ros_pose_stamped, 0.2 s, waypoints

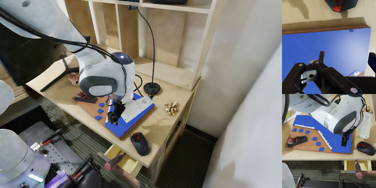R 376 -154 85, 4 14 -99, -98 20 -1, 77. Camera 82 -477 616, 61 44 -65, 58 -82 -1
pose: {position: {x: 0.3765, y: -0.1539, z: 0.0852}, orientation: {x: -0.632, y: 0.772, z: 0.041, w: 0.058}}
gripper: {position: 0.0771}

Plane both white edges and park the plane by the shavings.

pose: {position: {x: 0.3788, y: -0.1066, z: 0.0952}, orientation: {x: -0.659, y: 0.749, z: 0.038, w: 0.049}}
gripper: {position: 0.0775}
